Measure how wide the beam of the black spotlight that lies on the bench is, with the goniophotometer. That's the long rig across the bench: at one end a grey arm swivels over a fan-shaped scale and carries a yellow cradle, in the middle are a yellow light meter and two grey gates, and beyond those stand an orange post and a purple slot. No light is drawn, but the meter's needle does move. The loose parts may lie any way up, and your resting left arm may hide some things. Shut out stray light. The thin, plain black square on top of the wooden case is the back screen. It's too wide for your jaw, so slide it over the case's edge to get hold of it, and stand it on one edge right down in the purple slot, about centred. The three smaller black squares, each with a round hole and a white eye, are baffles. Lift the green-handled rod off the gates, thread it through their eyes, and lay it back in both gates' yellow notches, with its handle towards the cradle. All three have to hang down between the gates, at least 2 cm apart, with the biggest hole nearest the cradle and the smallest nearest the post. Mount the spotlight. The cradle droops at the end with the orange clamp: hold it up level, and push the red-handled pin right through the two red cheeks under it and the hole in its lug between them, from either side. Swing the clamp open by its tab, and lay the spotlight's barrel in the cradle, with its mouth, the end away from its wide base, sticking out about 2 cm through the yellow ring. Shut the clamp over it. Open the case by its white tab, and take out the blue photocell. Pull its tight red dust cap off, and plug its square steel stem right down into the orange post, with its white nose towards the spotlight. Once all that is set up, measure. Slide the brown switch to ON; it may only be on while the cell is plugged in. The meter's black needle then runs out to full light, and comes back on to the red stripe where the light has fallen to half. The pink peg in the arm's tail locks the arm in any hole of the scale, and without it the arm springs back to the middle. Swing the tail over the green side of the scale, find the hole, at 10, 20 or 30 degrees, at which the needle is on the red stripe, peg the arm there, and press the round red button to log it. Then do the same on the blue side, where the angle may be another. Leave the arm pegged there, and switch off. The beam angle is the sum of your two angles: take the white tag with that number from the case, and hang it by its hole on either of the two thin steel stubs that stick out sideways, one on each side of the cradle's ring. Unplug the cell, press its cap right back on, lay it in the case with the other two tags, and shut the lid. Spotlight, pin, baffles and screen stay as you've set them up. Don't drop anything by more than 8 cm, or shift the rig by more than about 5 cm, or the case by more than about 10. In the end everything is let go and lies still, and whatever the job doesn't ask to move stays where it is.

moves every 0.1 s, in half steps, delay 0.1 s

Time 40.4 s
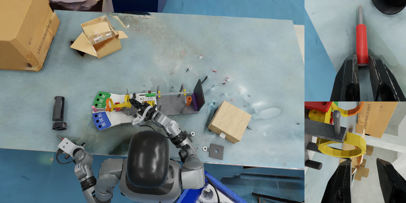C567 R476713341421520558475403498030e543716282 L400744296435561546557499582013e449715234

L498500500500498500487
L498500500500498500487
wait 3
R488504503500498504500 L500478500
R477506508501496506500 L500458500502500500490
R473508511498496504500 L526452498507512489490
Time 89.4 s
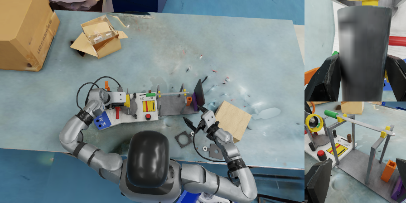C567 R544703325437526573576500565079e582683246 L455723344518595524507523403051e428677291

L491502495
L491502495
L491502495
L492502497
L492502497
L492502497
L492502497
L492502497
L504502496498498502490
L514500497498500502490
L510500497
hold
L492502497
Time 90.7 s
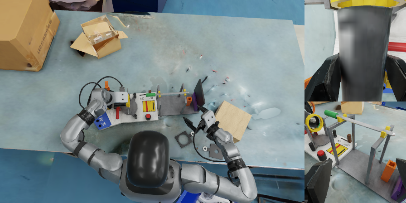C567 R544703325437526573576500565079e582683246 L458722344518595524506524403051e428677292

L492502497
L494502497
L494502497
L492502497
L494502497
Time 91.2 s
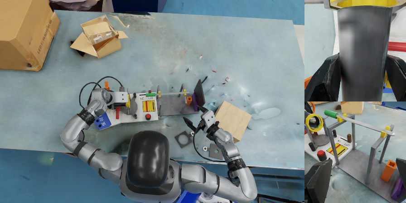C567 R544703325437526573576500565079e582683246 L458722344518595524507524403051e429677292

L494502499
L492502497
L492502497
L492502497
L492502497
L490502497496498504490
L487504495495498507490
L488504497494498505490
L490504497496496502490
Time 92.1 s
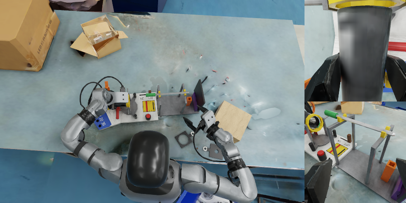C567 R544703325437526573576500565079e582683246 L458723343517596523505522403051e429677293

L500504498
L510502499
L516502500498498500490
L516502498
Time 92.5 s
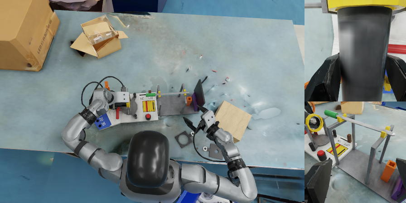C567 R544703325437526573576500565079e582683246 L460723344517596523506522403051e430677294

L506502497
L502502498
hold
hold
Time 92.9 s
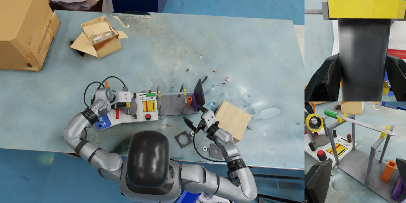C567 R544703325437526573576500565079e582683246 L461723344517596522507521403051e430677294

hold
L488502499
L476502498
L468502497
L457502496
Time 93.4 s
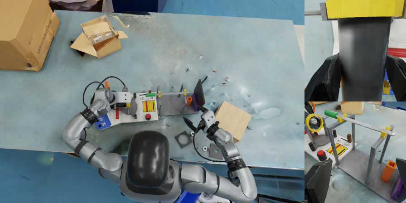C567 R544703325437526573576500565079e582683246 L459723344517596522504522403051e429677294

L472502497
L482502498
L490502497
L492502497498494498490
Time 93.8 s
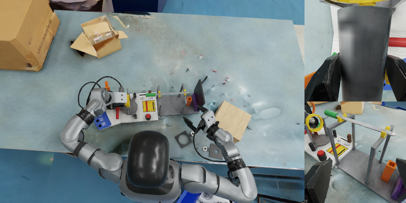C567 R544703325437526573576500565079e582683246 L456723344517596523504522403051e428677292

L492500497498494498490
L490502497
L490500497
L490500499
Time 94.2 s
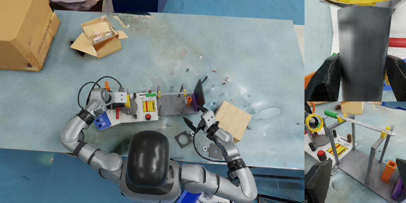C567 R544703325437526573576500565079e582683246 L456723344517596522505522403051e428677292

L490500499
L492500497
L492500497
L492500497
L490500499
L494500499
L496498498498496496490
L496498498
L496498498
L494500499
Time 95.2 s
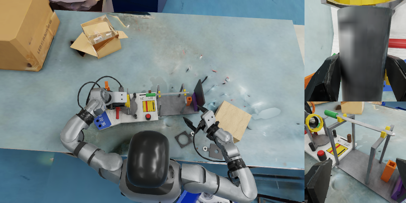C567 R544703325437526573576500565079e582683246 L457723344518596522505522403051e428677292

L494500499
L494500499
L492500497
L492500497
L492500497
L492500497
L492500497
L494500499
L496500498
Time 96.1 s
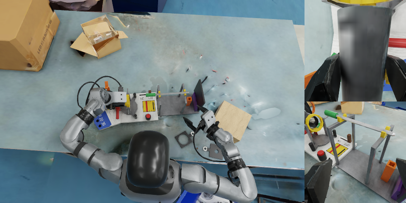C567 R544703325437526573576500565079e582683246 L456723343519596522506521402051e428677292

hold
hold
L504500502502500502490
L510500501
L508500503
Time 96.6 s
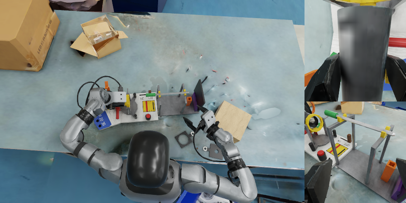C567 R544703325437526573576500565079e582683246 L456723343518596522507521402051e428677292

L506498503
L511496505
L518498504
L525498506
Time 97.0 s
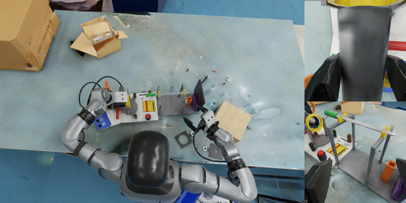C567 R544703325437526573576500565079e582683246 L459723343518596522507521403051e429677293

L524500504502500500490
L516500504
L506500503
L506498503
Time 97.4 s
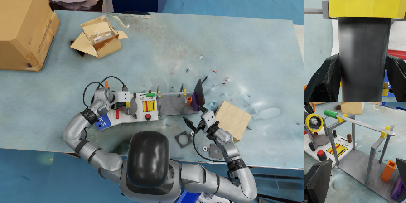C567 R544703325437526573576500565079e582683246 L461723344518596522509521403051e430678294

L506498503
L506498503
L506498503
L506498503
L506498503
L506498501
L506498501
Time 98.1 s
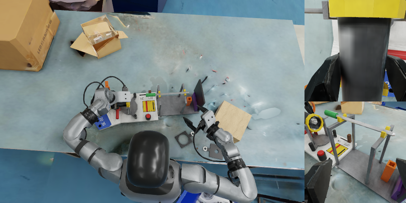C567 R544703325437526573576500565079e582683246 L461723344518596522509521403051e430678294

L506498501
L506498501
L506498501
L492498503
L480498500
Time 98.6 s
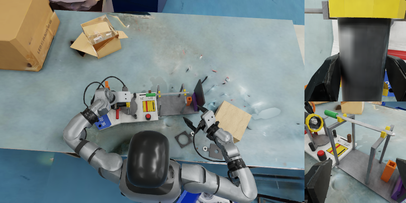C567 R544703325437526573576500565079e582683246 L461723344518596522508521403051e430677294

L470500501
L462502498
L465504495496494500490
L478502496
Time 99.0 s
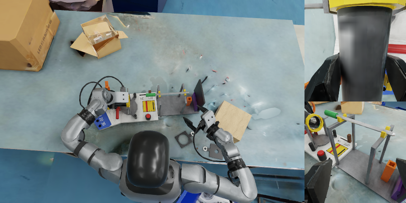C567 R544703325437526573576500565079e582683246 L458723344519595524504523403051e429677292

L485502495
L486502497498494500490
L486502497498494500490
L486502497498494500490
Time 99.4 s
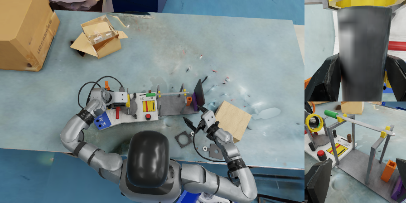C567 R544703325437526573576500565079e582683246 L458722344520595523504523403051e428677292

L486502497498494500490
L486502497498494500490
L486502497498494500490
L486502497498494500490
L486502497498494500490
L486502497496494500490
L488502497496494500490
L492502497
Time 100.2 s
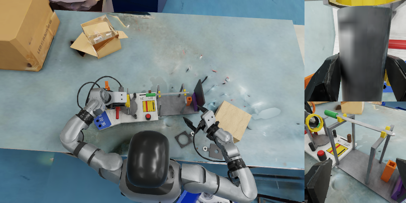C567 R544703325437526573576500565079e582683246 L457723344519595524505523403051e428677292

L496500496
L496502496
L496502496
L496500496
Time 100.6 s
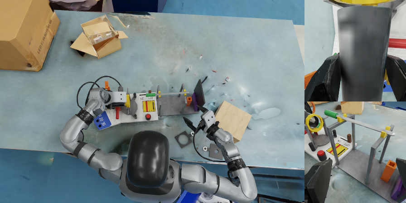C567 R544703325437526573576500565079e582683246 L456723344519595523506523403051e428677292

L496500496
L496500496
L496500496
L496500496
L496502498
L496502498
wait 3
L506498497
L516496498
L512496499
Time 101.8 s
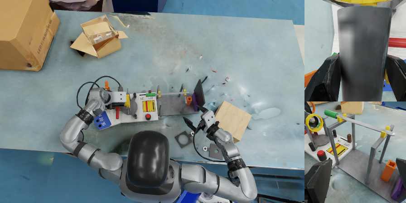C567 R544703325437526573576500565079e582683246 L457722344519596523507522403051e428677292

L510498499
hold
hold
hold
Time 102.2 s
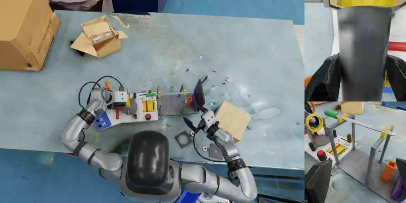C567 R544703325437526573576500565079e582683246 L458722344519596522507521403051e429677292

L506498501502502502490
L514498501
L518498502
L518500502
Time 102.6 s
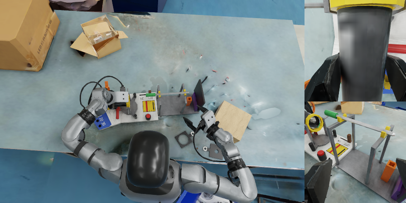C567 R544703325437526573576500565079e582683246 L460722344519595523506522403051e429677293

L516502502
L520502500502504500490
L518500500
L504498502
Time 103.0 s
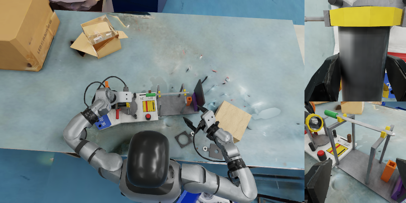C567 R544703325437526573576500565079e582683246 L463722344519595523505522403051e430678295

hold
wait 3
L508500501
L514500503
L518500502502498498490
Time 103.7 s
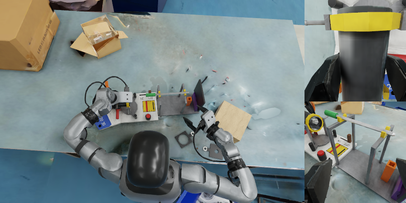C567 R544703325437526573576500565079e582683246 L464722344519595523505522403051e431678295

L518500502
L514502503502498496490
L514504503499500492490
L508504501499500494490
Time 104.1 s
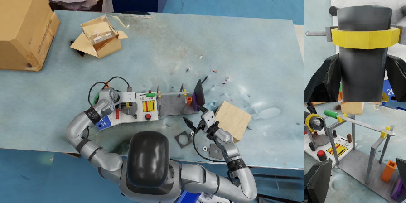C567 R544703325437526573576500565079e582683246 L467722344521595524506523403051e432678296

L506504499
hold
hold
L500502498500498498514
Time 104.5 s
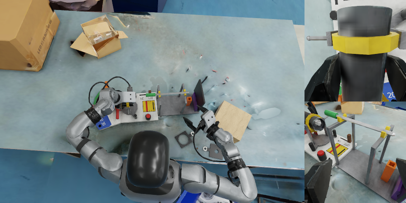C567 R544703325437526573576500565079e582683246 L467723344522595524505523403051e432679296

L500500500500498498513
L500500500500500500511
L498504498
L493484491
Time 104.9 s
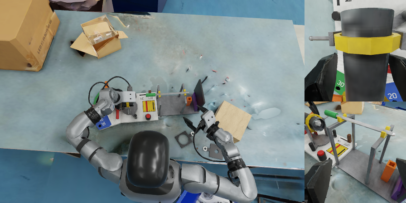C567 R544703325437526573576500565079e582683246 L468722345523594525506524403062e431678296

L489462485
L484444481500498496500
L488440481499496492500
L489452491500484478495
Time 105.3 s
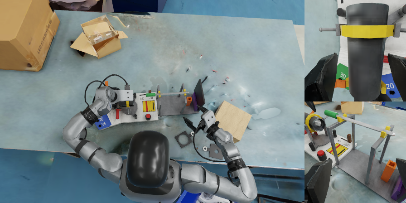C567 R544703325437526573576500565079e582683246 L465715343523594526508525403062e430676294

L492464501503474466495
L489468511506458455488
L485460515510446453490
L484458518512436455486
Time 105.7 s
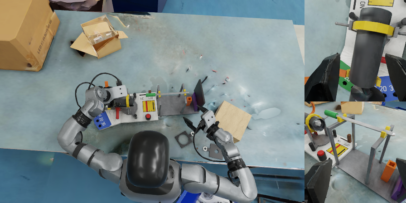C567 R544703325437526573576500565079e582683246 L463707345537585537535524409051e427675289

L483458516514432458490
L483466516515430464487
L479472514515430468491
L475478516517430470490
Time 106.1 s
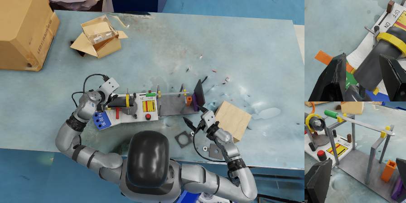C567 R544703325437526573576500565079e582683246 L459701349534573559571521432038e426678287

L469480517517430470493
L458482520519432472500e501542494
L454488520520434474500e490524475
L462508520520440474500
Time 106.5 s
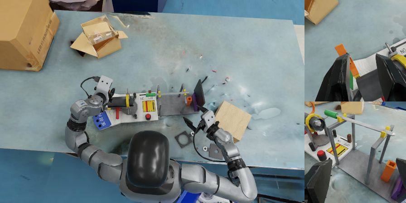C567 R544703325437526573576500565079e582683246 L451698354511558580597513478031e428690289

L484524518517452472500
L485528513514464481500
L489520511513474487500
L492512505508486495500
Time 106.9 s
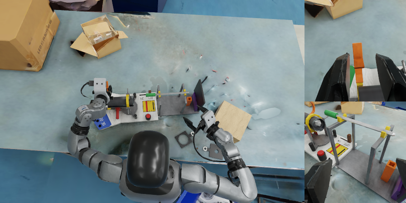C567 R544703325437526573576500565079e582683246 L449703357498551586600499503031e428696286

L498506500e508516499
Le506508501
L504506496
L502504496
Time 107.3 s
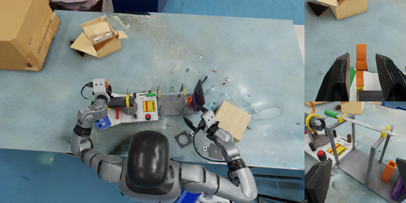C567 R544703325437526573576500565079e582683246 L448703358496549587600497506031e430699286

L506504497
L506506497
L506506497
L506508497
L508508495
L506508495
L508508495
L508508495
L507514505
L506522518
